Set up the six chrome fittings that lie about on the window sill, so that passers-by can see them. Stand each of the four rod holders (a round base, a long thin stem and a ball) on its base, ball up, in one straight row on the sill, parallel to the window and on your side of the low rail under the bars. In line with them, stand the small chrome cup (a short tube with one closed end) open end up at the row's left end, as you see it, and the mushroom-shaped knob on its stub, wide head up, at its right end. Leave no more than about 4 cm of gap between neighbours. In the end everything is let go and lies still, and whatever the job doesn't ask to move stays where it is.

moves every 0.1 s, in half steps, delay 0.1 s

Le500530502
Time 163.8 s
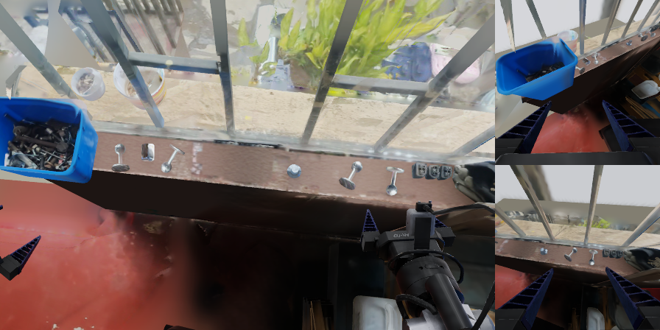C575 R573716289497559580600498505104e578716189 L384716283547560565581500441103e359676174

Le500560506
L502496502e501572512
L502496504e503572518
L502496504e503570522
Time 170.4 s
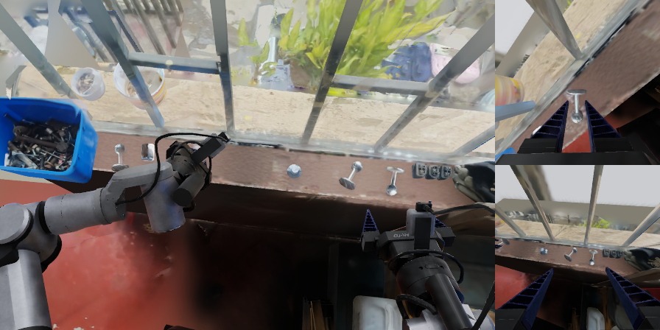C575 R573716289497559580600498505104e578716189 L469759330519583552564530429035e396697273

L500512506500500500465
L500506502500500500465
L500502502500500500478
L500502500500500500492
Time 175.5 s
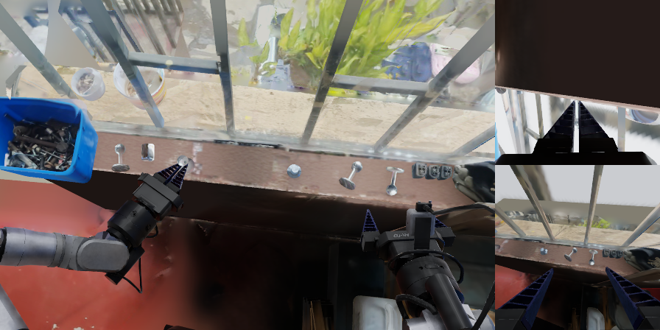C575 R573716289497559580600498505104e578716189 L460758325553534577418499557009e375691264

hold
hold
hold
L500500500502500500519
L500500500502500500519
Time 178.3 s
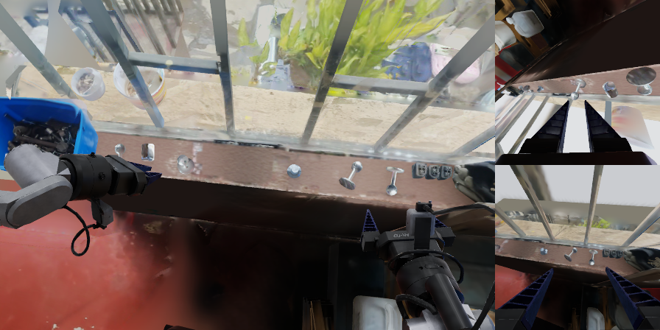C575 R573716289497559580600498505104e578716189 L443740315542589518416531545033e371650257

L450504537479462545500
L448508533481460545500e567500550
L448510533483458545500e569516552
L454516531484458541500
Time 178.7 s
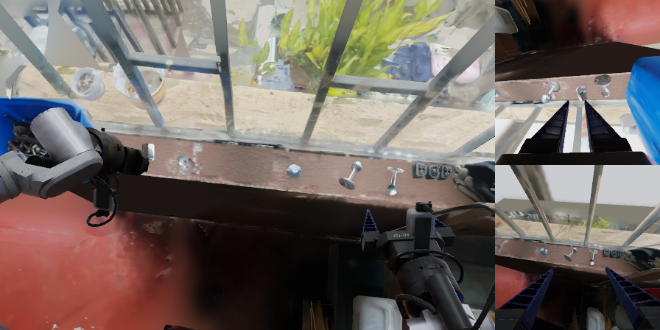C575 R573716289497559580600498505104e578716189 L432742321506599510401504515033e386648267

L454520529486460539500
L455526525490466531500
L457528521493474522500e536544528
L467524512497484514500e507544518
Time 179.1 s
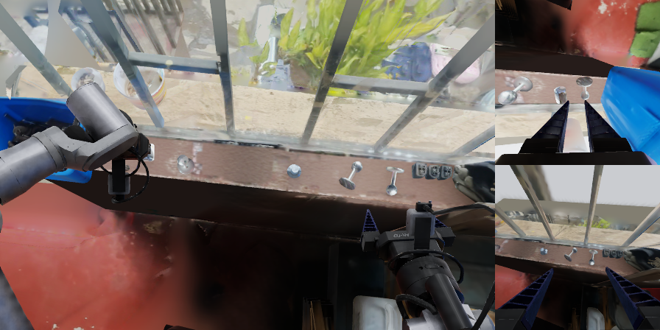C575 R573716289497559580600498505104e578716189 L422747327480598501402480491033e398653274

L484520507498492504500
L496510502
L498504500
hold
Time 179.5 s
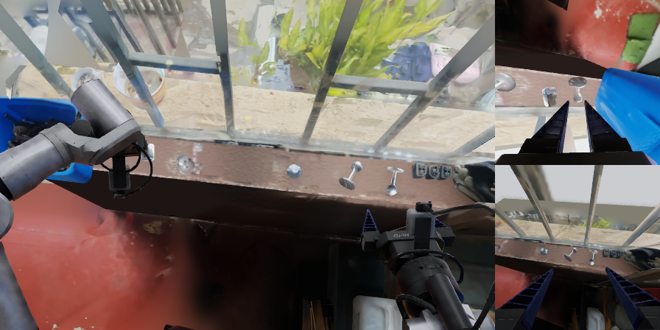C575 R573716289497559580600498505104e578716189 L421749327479598500403479489033e399657276

hold
L494522498
L490542499
L486552495
L486552497e486542505
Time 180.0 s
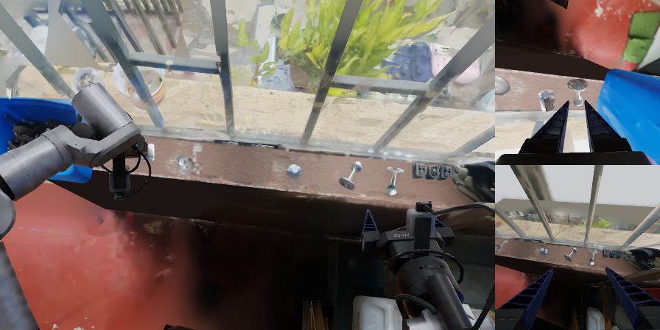C575 R573716289497559580600498505104e578716189 L420755327480598500403480490033e398660276

L488538497e484538503
L496526496
L498512500500500500467
L498506500500500500467
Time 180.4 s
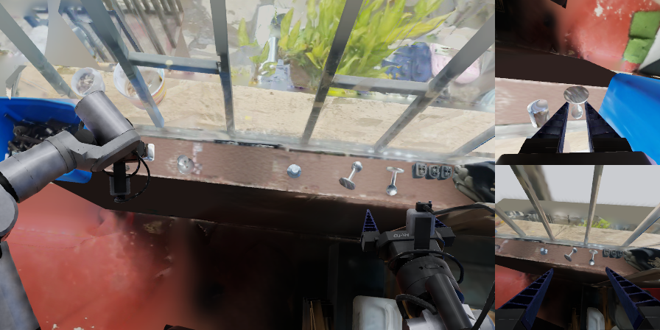C575 R573716289497559580600498505104e578716189 L418761327479598500403479490020e397665277

L500502500500500500480
L500502500500500500492
L500502500500500500492
L500502500500500500492
L502486498502502498492
L506470498502504498492
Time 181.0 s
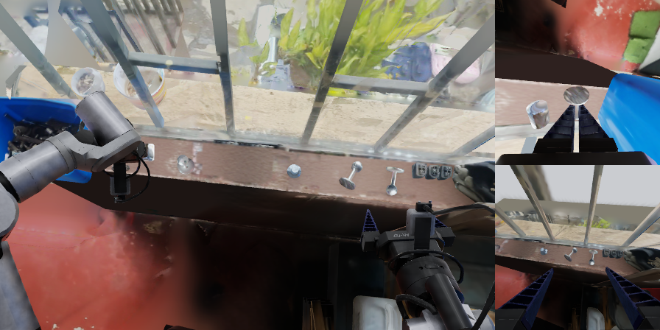C575 R573716289497559580600498505104e578716189 L418760327480598500403480490009e394662275

L524446497511518489492
L542432493519534483492
L555432489522542473492
L567440486522548467492
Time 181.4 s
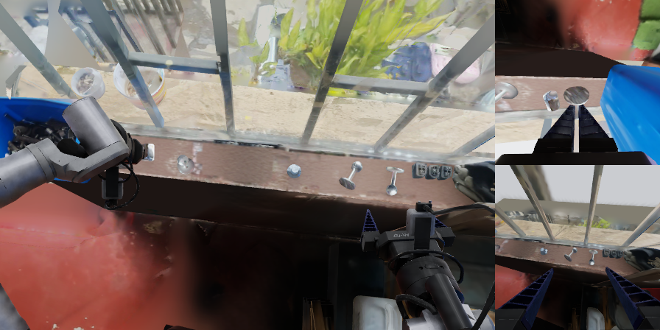C575 R573716289497559580600498505104e578716189 L425749326493599514401491508009e385657270

L565448484524546462492
L569454484524544460492
L567464482521538457492
L569466480519534453492e447516455
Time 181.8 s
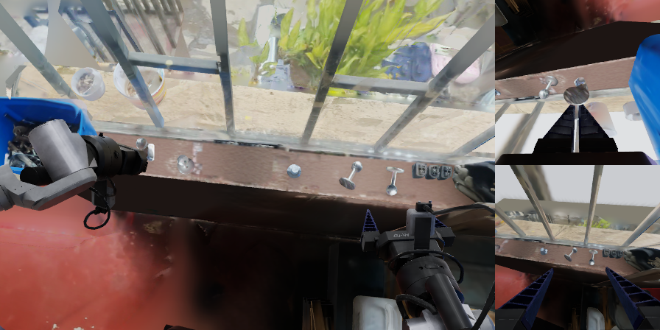C575 R573716289497559580600498505104e578716189 L439739324528592528409516539009e372655260

L567472480519528453492
L569474482519522451492
L571480480519514449492
L569484482521506449492
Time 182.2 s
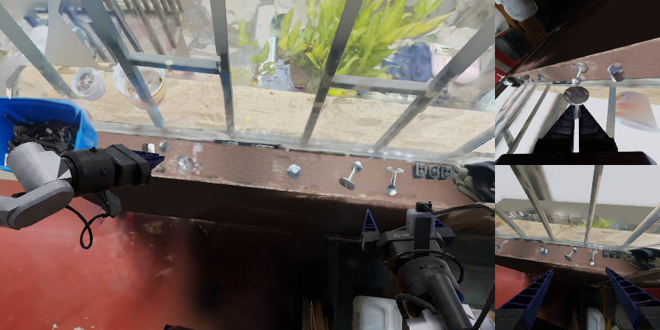C575 R573716289497559580600498505104e578716189 L454733321563570533428538558009e365660254

L567494480523496454492
L563500484525486456492
L559508482530478464492
L549516487534470472492
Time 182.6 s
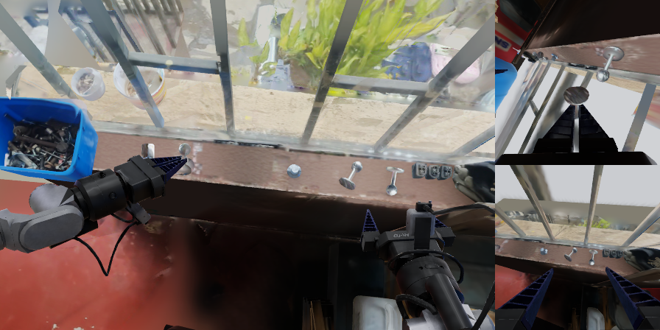C575 R573716289497559580600498505104e578716189 L468731320576535555435545561009e366674257

L538528492539464486492
L532534494542460491492
L520540501546458499492e575654519
L513544509549458507492e586658499
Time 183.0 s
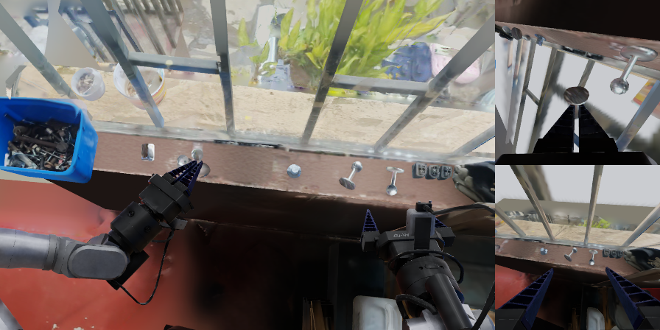C575 R573716289497559580600498505104e578716189 L474737320557508582420528553009e380697262

L503550516547460513492
L499550518549464517492
L493554516539472518492
L493556514529480516492
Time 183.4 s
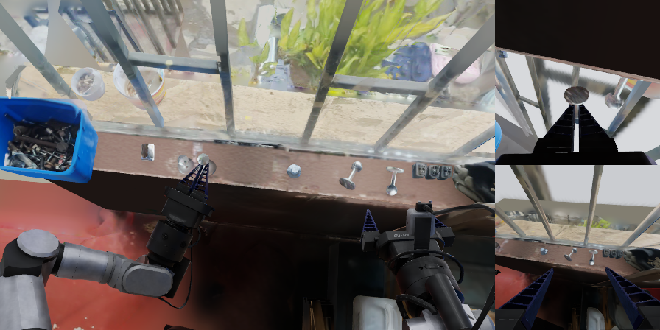C575 R573716289497559580600498505104e578716189 L474746322539487591409508540009e394717260

L493542510517490511492
L496532506506496506492
L496514504
Le508496505
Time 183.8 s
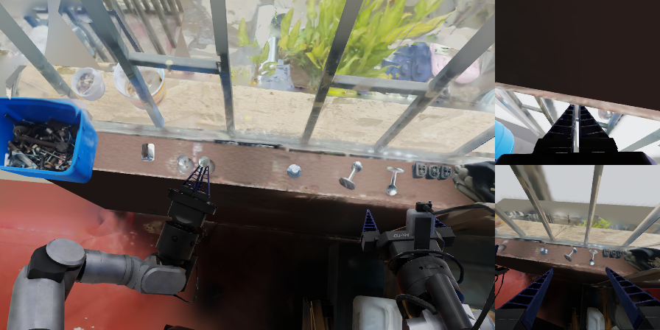C575 R573716289497559580600498505104e578716189 L473752324535482592407500536009e401723257

Le504494508
hold
hold
hold
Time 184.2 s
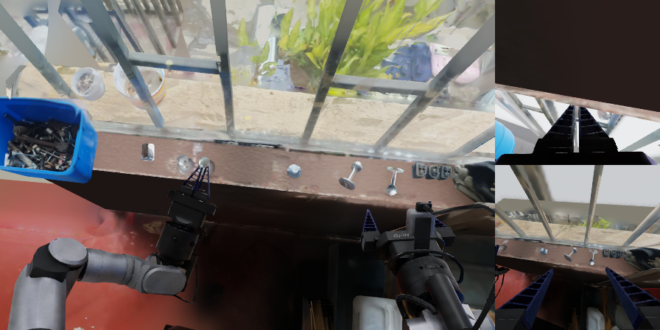C575 R573716289497559580600498505104e578716189 L473752324535482592407500536009e402723258

L502502500
L502504500
L500506500
L500506500
L500506498
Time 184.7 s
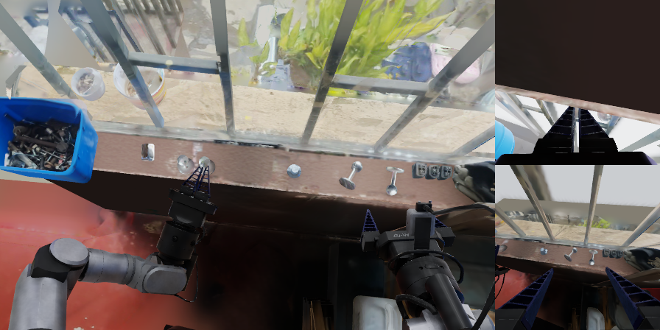C575 R573716289497559580600498505104e578716189 L473753324535482592406500535009e402723258

L502508498
L500508498
L500506498
L500508498
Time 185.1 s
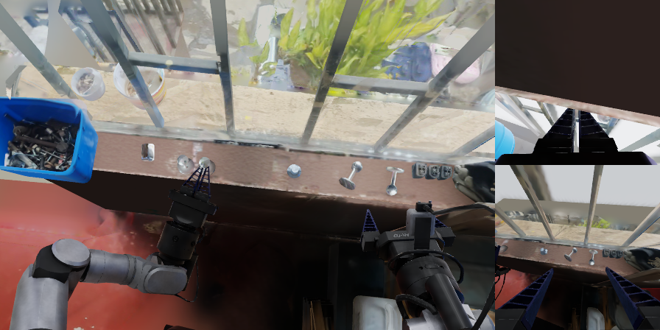C575 R573716289497559580600498505104e578716189 L473754324535482592407500535009e403724257

L502508498
L500510498
L500508500
L500508500
